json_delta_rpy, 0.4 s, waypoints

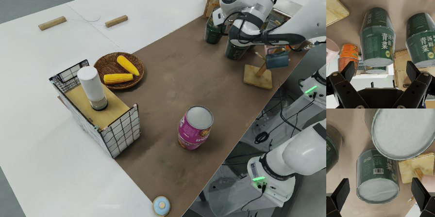R 542 -218 260, -11 24 -96, -98 -19 6, 88. L 532 22 256, 3 -74 -67, 100 1 3, 88. Camera 250 923 755, 34 -44 -83, -72 -69 7

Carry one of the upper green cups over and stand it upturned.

{"right": {"position": {"x": -16.8, "y": 20.6, "z": -25.8}, "rotation": {"roll": 0.8, "pitch": 1.5, "yaw": -12.5}}, "left": {"position": {"x": -21.0, "y": -74.7, "z": -20.3}, "rotation": {"roll": -5.2, "pitch": 6.3, "yaw": 13.4}}}
